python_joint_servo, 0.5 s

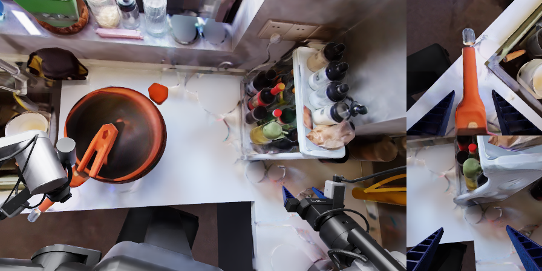R joints 45 -95 -67 -137 -96 64 -63, 336 -314 299, 53 16 -83, 27 -96 -2, 103. L joints 46 100 35 -140 93 91 -107, 92 399 164, -42 20 -89, 44 90 0, 63. Camera 272 107 910, 19 -13 -97, 32 -93 18
right.servo_j([0.782, -1.661, -1.178, -2.392, -1.683, 1.110, -1.105])
right.gripper.move(0.103)
left.servo_j([0.795, 1.747, 0.609, -2.440, 1.629, 1.592, -1.865])
left.gripper.move(0.063)

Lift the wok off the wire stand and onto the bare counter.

left.servo_j([0.840, 1.761, 0.623, -2.446, 1.636, 1.578, -1.906])
left.gripper.move(0.062)
